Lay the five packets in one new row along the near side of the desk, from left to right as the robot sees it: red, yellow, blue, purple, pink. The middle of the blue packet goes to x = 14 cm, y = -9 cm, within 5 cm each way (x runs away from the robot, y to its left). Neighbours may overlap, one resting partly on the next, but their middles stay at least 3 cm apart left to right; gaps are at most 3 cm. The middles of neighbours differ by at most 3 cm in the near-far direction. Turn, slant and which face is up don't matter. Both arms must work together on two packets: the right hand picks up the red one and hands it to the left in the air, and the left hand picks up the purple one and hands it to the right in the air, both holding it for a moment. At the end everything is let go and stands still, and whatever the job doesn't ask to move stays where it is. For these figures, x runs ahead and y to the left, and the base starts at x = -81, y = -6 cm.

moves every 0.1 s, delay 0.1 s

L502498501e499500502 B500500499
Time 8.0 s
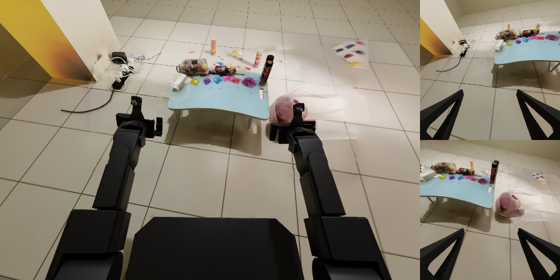C559 R574635346508555583599488498099e579610229 L441631351492551585599516499099e432610233

L508493505501500498500e496498506
L518485511502501496500e492496514
L528477516502502495500e488493523
L532472517501502496500e483489529
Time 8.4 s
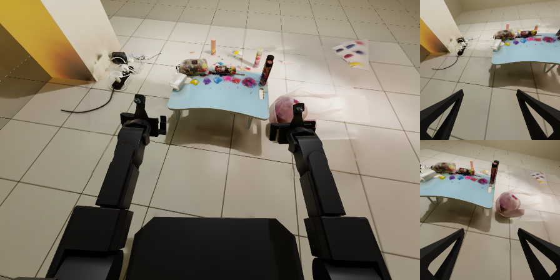C559 R574635346508555583599488498099e579610229 L445631352494553585599512500099e432609235

L538471514500504495500e480487533
L544476508498505494500e480484535
L543484500495504494500e480481535
L542493492491505495500e479479536
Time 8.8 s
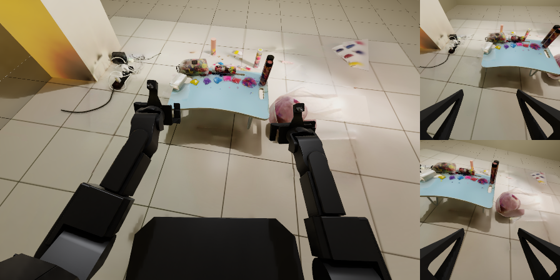C559 R574635346508555583599488498099e579610229 L461622356501558581600501498099e425604249

L538500484488505497500e480477535
L531507477486504499500e481476533
L523513470484504500500e483475530
L514519465483503502500e484476527
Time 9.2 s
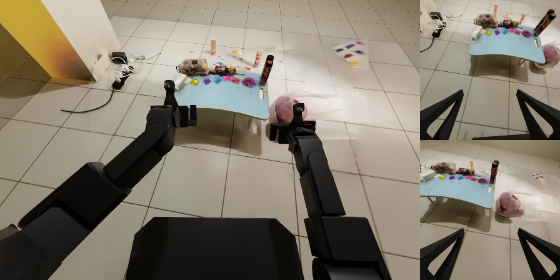C559 R574635346508555583599488498099e579610229 L475625348507574567600494496099e419596263

L503519465484501504500e485477523
L498518466485500505500e488479520
L494515470487500505500e490482515
L493511477490500504500e491486511
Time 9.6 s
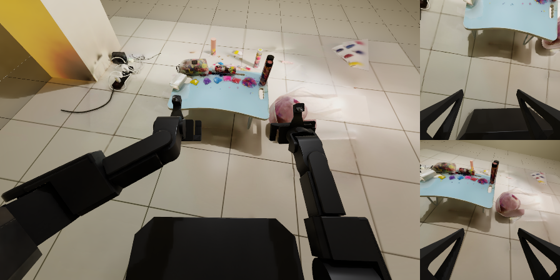C559 R574635346508555583599488498099e579610229 L477634334503588547600497498099e415588272

L493506486494500503500e493491506
L495501494e495495502
L496499498
L496499499
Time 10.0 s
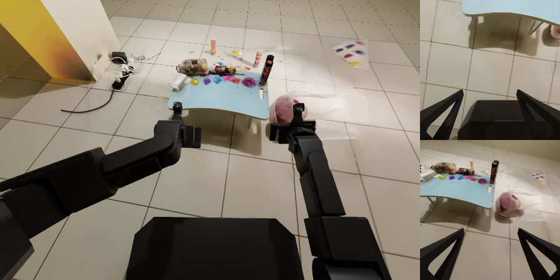C559 R574635346508555583599488498099e579610229 L476636329501591541600500498099e414585274

L496499499
L496499499
L497499500
hold
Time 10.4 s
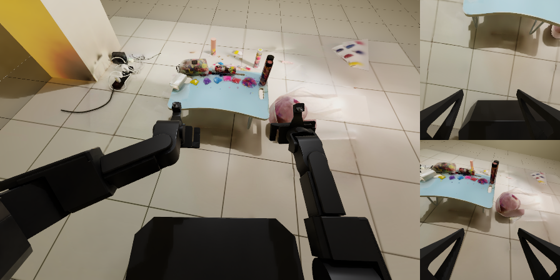C559 R574635346508555583599488498099e579610229 L475636329500591541600501498099e414585274

hold
R498498502e501500502
R492492506501500501500e504498507
R482485511501499503500e508496515
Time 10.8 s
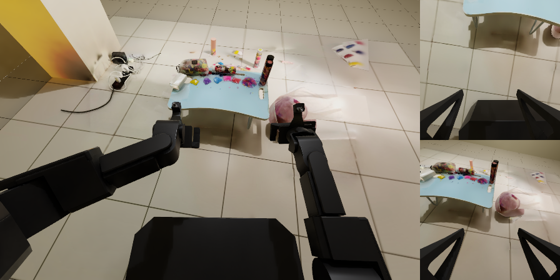C559 R575635346509555583599488498099e579610229 L475636329500591541600501498099e413584274

R473475518502497504500e514493524
R469465522503497504500e519490531
R463466518502496504500e521486535
R457471511499495505500e522484537
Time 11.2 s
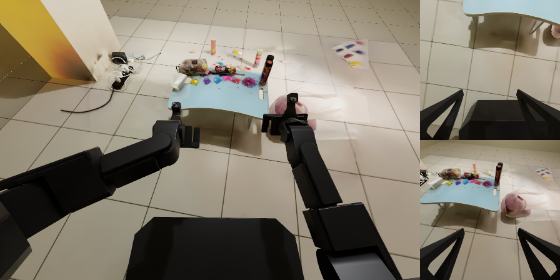C559 R564628351505556582600496497099e584607238 L475636329500591541600501498099e413584274

R456480503495495505500e522481538
R459486495492494504500e522478539
R462494487490494502500e522476538
R470503479487495500500e520475535
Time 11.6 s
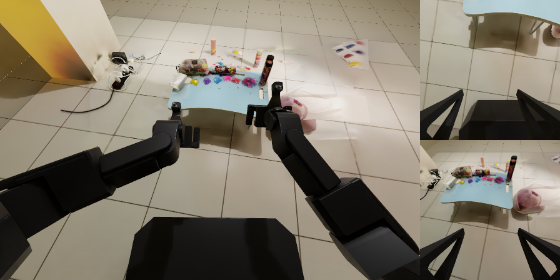C559 R548624351496566575600506500099e592600252 L475636329500591541600501498099e413584274

R477511472485496499500e518474532
R487514468484498497500e517475528
R496516466484498495500e516475525
R502516468485499495500e514478520
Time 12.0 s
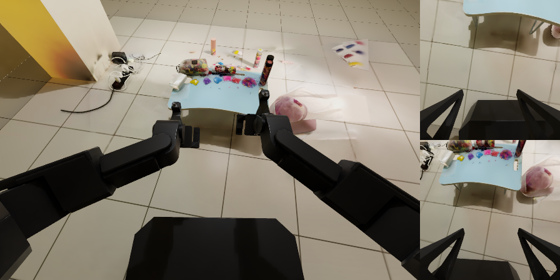C559 R540630339495582557600506500099e598591264 L475636329500591541600501498099e413584274

R507513471488499495500e512481515
R508509477491500496500e509486511
R506504486495500497500e506490507
R502500495e503495504
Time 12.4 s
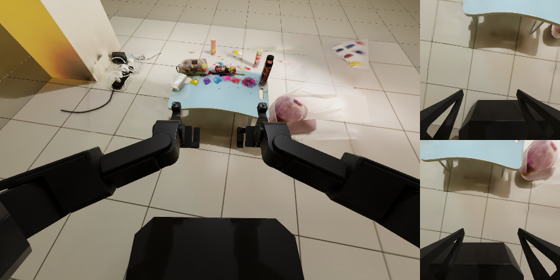C559 R542636329500591542600501498099e602585269 L475636329500591541600501498099e413584274

R500498499
R501498500
hold
R502499500
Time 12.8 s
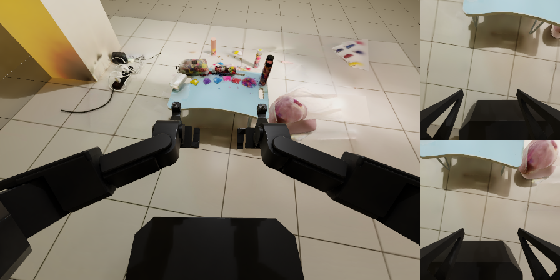C559 R542636328501591542600500498099e602584270 L475636329500591541600501498099e413584274

hold
hold
hold
hold
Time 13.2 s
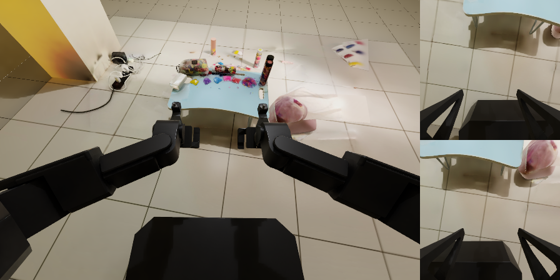C559 R542636328501591542600500498099e602584270 L475636329500591541600501498099e413584275

B505501499
B510502498
B514503497
B518504497
B520505497
B520505497
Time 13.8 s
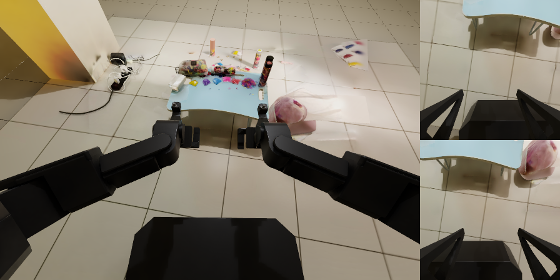C558 R541632330501591542600500498099e601580273 L473632332500591541600501498099e412581277

B520506497
B520506497
B520506497
B520506497
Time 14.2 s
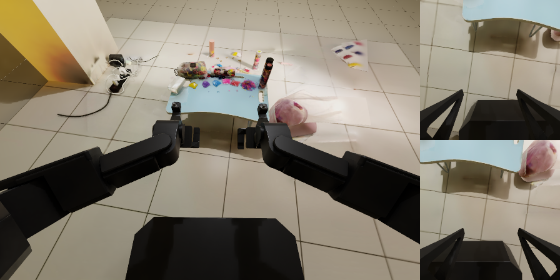C559 R540633331500591542600500499099e600581274 L472633332500591541600501499099e411581276

B520505497
B520505497
B520505497
B520505497
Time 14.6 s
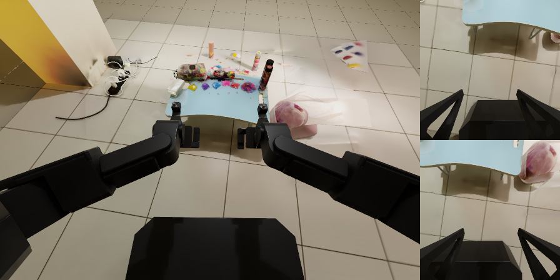C559 R542633327501591541600500498099e601581269 L475633329500591541600501498099e412581275

B520506497
B520506497
B520506497
B520505497
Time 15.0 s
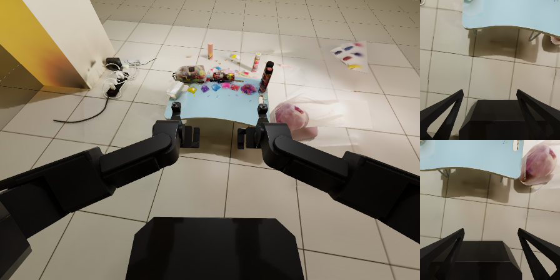C559 R540633327501591541600500498099e600581270 L472633328500591541600501498099e411582274

B520505497
B520505497
B520505497
B520506497
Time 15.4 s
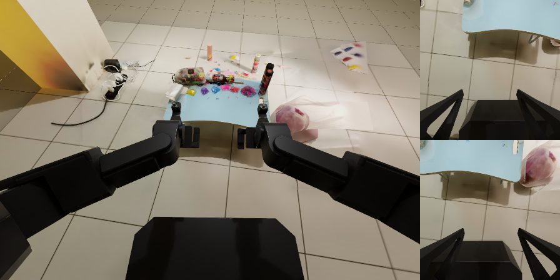C559 R540633329500591541600500499099e601581272 L473633330500591541600501499099e412582275

B520506497
B521506497
B521506497
B521505497
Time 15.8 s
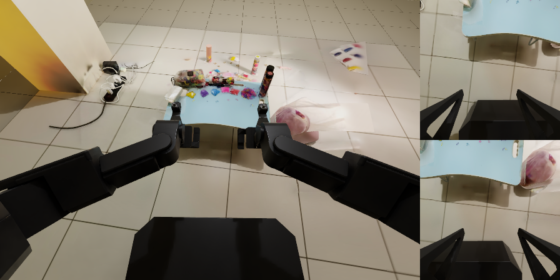C558 R545629332501591541600500498099e605577274 L477629333500591541600501498099e416578278

B520505497
B520505498
B520505497
B520506497
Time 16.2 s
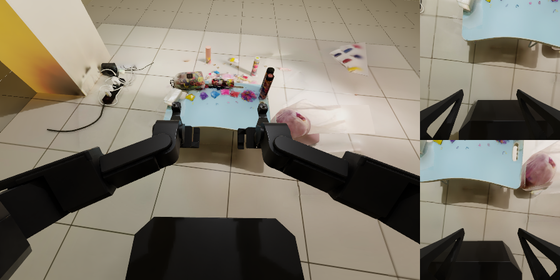C559 R538635330501591541600500498099e598583272 L471635331500591541600501498099e409583276

B520506497
B520506497
B520506497
B520505497
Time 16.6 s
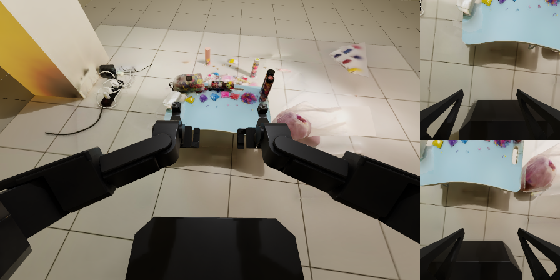C559 R544632328500591541600500499099e604580271 L477632329500591541600501499099e415581274

B520505497
B520505497
B520505497
B520506497
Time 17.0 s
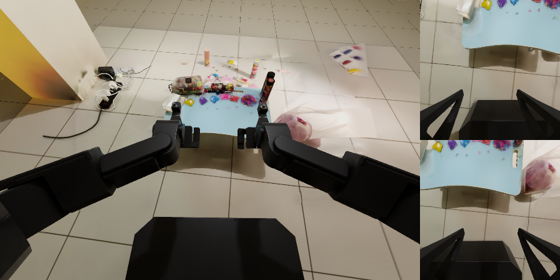C559 R540631328501591541600500499099e601579271 L473631329500591541600501498099e412580274

B520506497
B520506497
B520506497
B520505497
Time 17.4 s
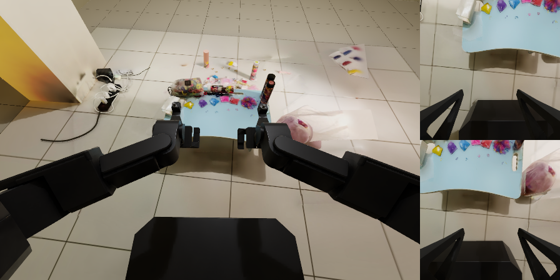C559 R543633327500591541600500500099e604581270 L476633327500591541600501499099e415582272

B520505497
B520505497
B520505497
B520506497
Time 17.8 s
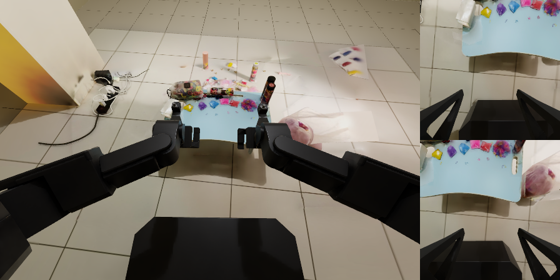C559 R541633330500591541600500500099e601581273 L473633330500591541600501499099e412582275

B520506497
B520506497
B520506498
B520505497
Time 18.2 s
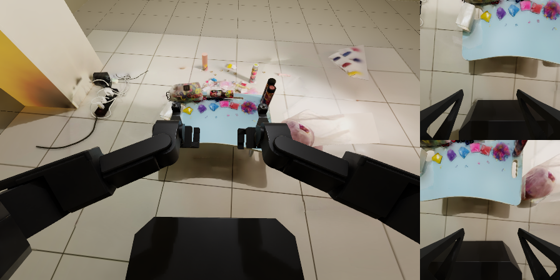C558 R540633331501591541600500498099e600581273 L473633332500591541600501498099e411582278

B520505497
B520505497
B520505497
B520506497
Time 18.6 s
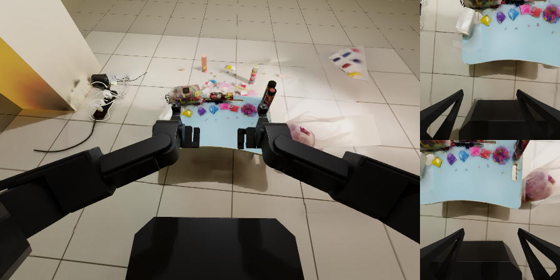C559 R543631331500591541600500500099e604579275 L475632331500591541600501500099e414580275

B520506497
B520506497
B520506497
B520505497
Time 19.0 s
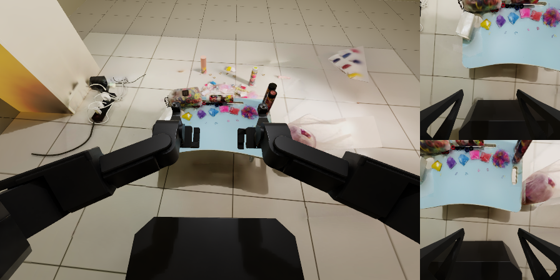C559 R543633329500591541600500499099e603581272 L475633330500591541600501499099e414581275

B520505497
B520505497
B520505497
B520506497
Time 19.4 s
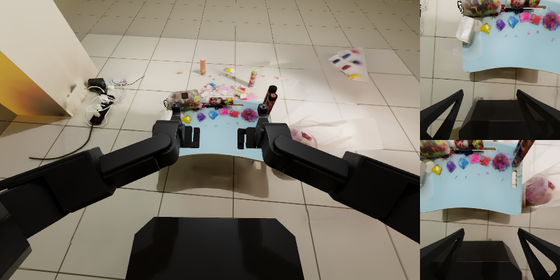C559 R540632328501591541600500498099e600580271 L473632330500591541600501498099e411580275

B520506497
B520506498
B520506497
B520505497
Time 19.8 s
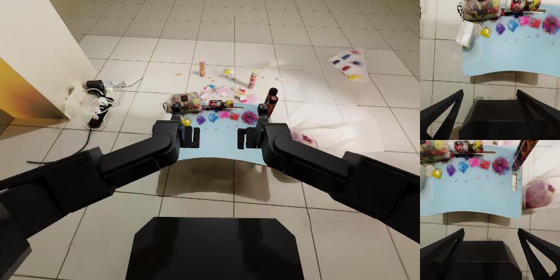C559 R540632330500591541600500499099e601580273 L473632331500591541600501499099e412580276

B520505497
B520505497
B520506497
B520506497
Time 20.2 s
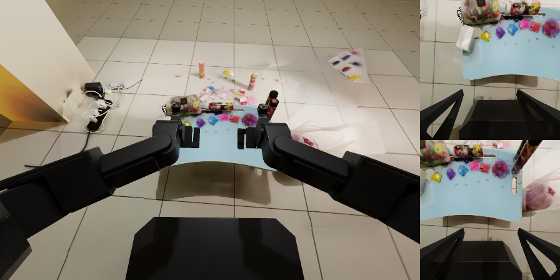C559 R543631330501591541600500498099e603579273 L476631331500591541600501498099e414580276

B520506497
B520506497
B520505497
B520505497
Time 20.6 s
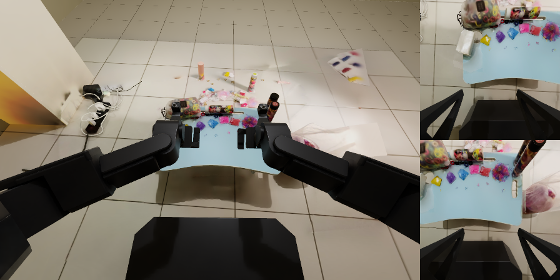C559 R541631328501591541600500496099e600579270 L474631331501591541600501496099e411580277

B520505497
B520506497
B520506497
B520506497
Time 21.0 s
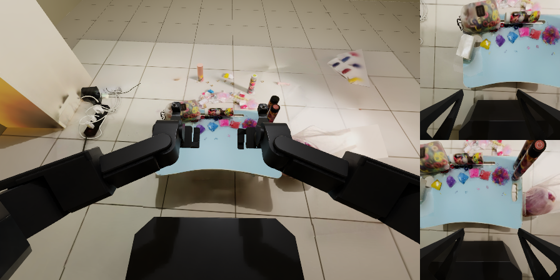C559 R545632324501591541600500498099e605580267 L478632326500591541600501498099e416581271

B520506497
B520505497
B520505497
B520505498
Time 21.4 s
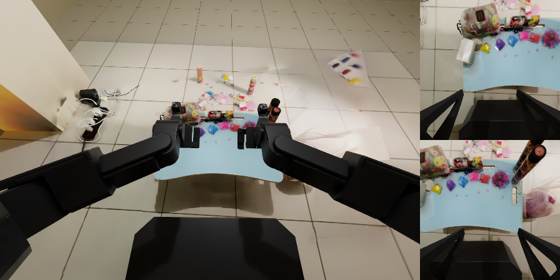C559 R543632329501591541600500499099e603580272 L475632330500591541600501498099e414580275

B520506497
B520506497
B520506497
B520506497
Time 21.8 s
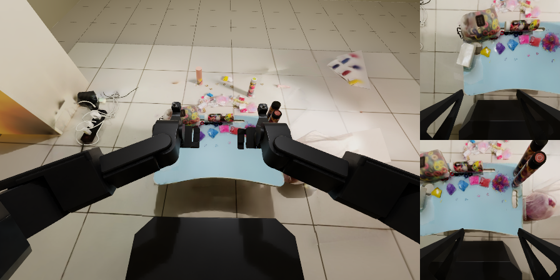C559 R542632329500591541600500499099e603580272 L475632330500591541600501499099e413581275

B520505497
B520505497
B520505497
B520506497
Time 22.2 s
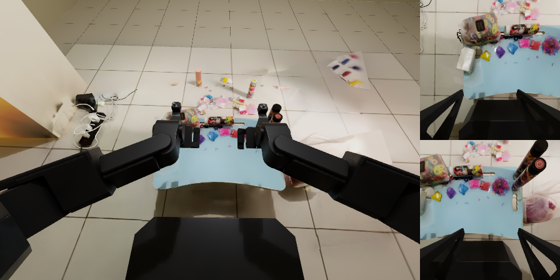C560 R545635325500591541600500499099e605582268 L477635326500591541600501499099e416583271

B520506497
B520506497
B520506497
B520505497
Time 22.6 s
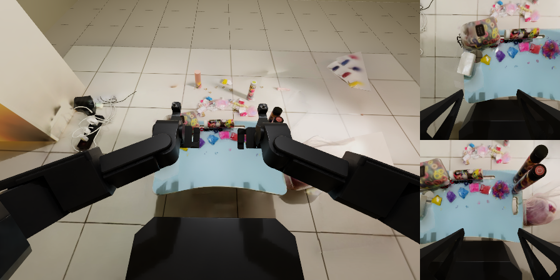C559 R544630327500591541600500500099e605578270 L477630327499591541600501500099e416578271

B520505497
B520505497
B520506497
B519506498
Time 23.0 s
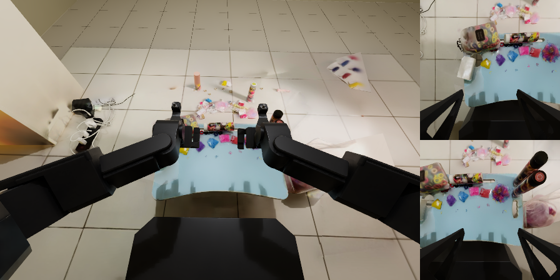C559 R541633329500591541600500499099e601581272 L473633330500591541600501498099e412581275

B519506498
B519506497
B520505497
B520505497
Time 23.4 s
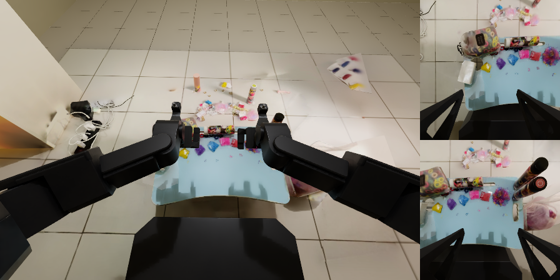C560 R544635329500591541600500499099e605583272 L477635330500591541600501499099e416584275

B520505497
B515505498
B510504499
B506503499
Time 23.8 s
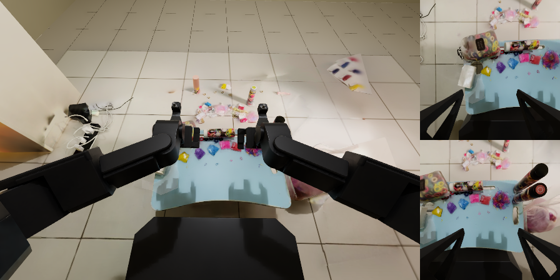C559 R540634328500591541600500499099e601582271 L473634329500591541600501499099e412583274

hold
hold
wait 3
R500507500e500507500 L500507500e500508499
R500514500e500514500 L500515500e500515499
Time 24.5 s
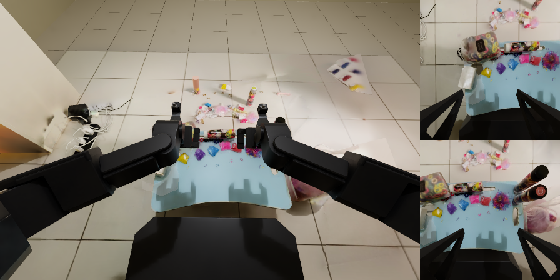C559 R540634328500591541600500499099e601582271 L473634329500591541600501499099e412583273

R500520498e500520501 L500520498e500521500
R499527499e500527501 L501527499e500528500
R499533500e500533500 L500535498e500535499
R499538499e500538500 L500539498e500539499
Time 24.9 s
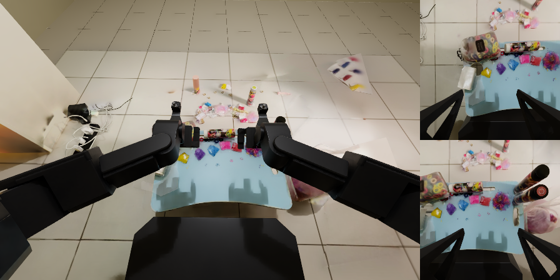C559 R540634328500591542600500499099e601582271 L473634329500591541600500498099e412583273

R499541498e500541501 L500541498e500542500
R500543497e501544501 L499544497e499545501
R499544496e501547502 L501544496e500547503
R497543496e501549505 L504543496e500549505
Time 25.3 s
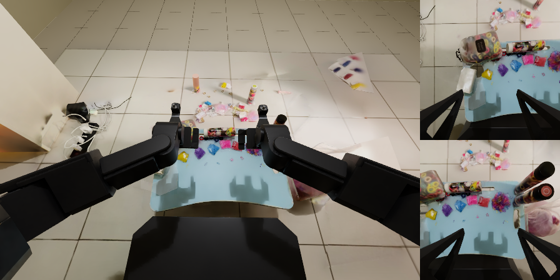C559 R541638334501590543600499499099e600584275 L471638335500591542600501498099e411585277

R495543496e501552507 L506543496e500552507
R494543496e502554508 L506544495e499554508
R495537496e502550510 L505538496e497550509
R495531496e504546511 L504532496e496547511
